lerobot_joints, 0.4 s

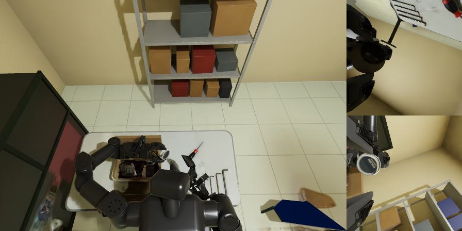R joints 39 -21 21 -146 -22 -5 7, 322 -18 334, 80 56 24, 60 -72 -35, 82. L joints -81 56 -104 -85 179 69 -5, 348 41 316, -16 -99 0, 42 -7 90, 68. Camera -112 -24 1392, 57 2 -82, 0 -100 -2
{"right_j1.pos": 39.1, "right_j2.pos": -21.2, "right_j3.pos": 21.4, "right_j4.pos": -145.5, "right_j5.pos": -21.6, "right_j6.pos": -4.5, "right_j7.pos": 7.4, "right_grip.pos": 100, "left_j1.pos": -81.2, "left_j2.pos": 56.2, "left_j3.pos": -103.8, "left_j4.pos": -85.2, "left_j5.pos": 178.8, "left_j6.pos": 69.4, "left_j7.pos": -4.5, "left_grip.pos": 82}

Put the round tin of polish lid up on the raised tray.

{"right_j1.pos": 37.1, "right_j2.pos": -21.6, "right_j3.pos": 23.8, "right_j4.pos": -144.8, "right_j5.pos": -21.3, "right_j6.pos": -5.3, "right_j7.pos": 6.1, "right_grip.pos": 100, "left_j1.pos": -81.5, "left_j2.pos": 55.6, "left_j3.pos": -105.4, "left_j4.pos": -85.3, "left_j5.pos": 179.2, "left_j6.pos": 69.2, "left_j7.pos": -6.6, "left_grip.pos": 69}
